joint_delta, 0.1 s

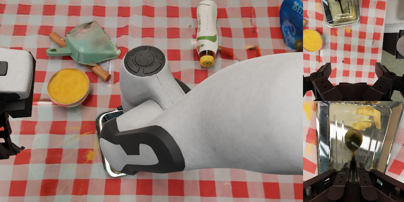R joints 36 13 -1 -141 7 155 58, 394 36 69, -1 5 -100, -96 -27 0, 9. L joints 1 -40 1 -153 -1 111 46, 329 253 311, -1 -3 -100, -100 -2 1, 85. Camera 110 26 855, 42 -3 -91, -7 -100 0

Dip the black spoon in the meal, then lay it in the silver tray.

R527529474496450521556491
